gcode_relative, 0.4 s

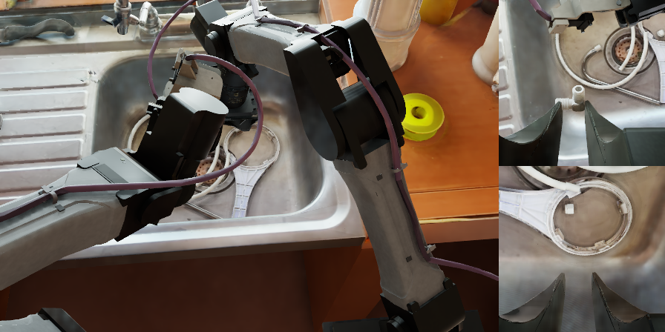R 424 -27 -71, 5 17 -98, 99 9 7, 22. L 292 90 79, 84 3 -54, -18 -92 -34, 18. Camera -117 4 701, 50 -4 -87, -8 -100 0

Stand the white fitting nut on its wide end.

T1 G91 G1 X-0.4 Y0.5 Z-12.1 A6.1 B-3.3 C-15.0 S22.0
T2 G91 G1 X0.0 Y0.0 Z0.0 A0.0 B0.0 C0.0 S0.0
